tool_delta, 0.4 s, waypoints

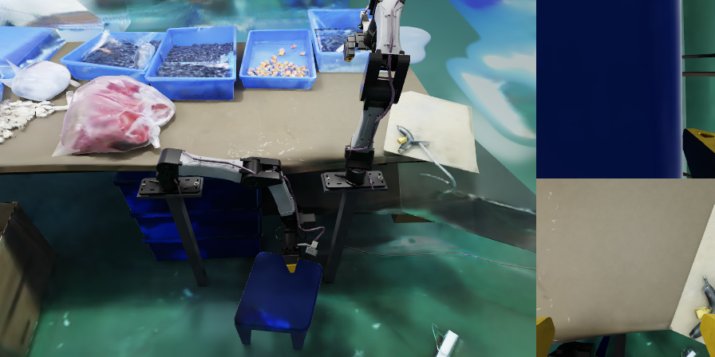R 313 511 1042, -2 89 46, 100 1 3, 94. L 77 1117 602, 4 45 -89, -14 -88 -45, 63. Camera 1520, -1 72 69, 100 1 0

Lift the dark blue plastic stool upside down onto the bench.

R500500500 L487565535483497494459
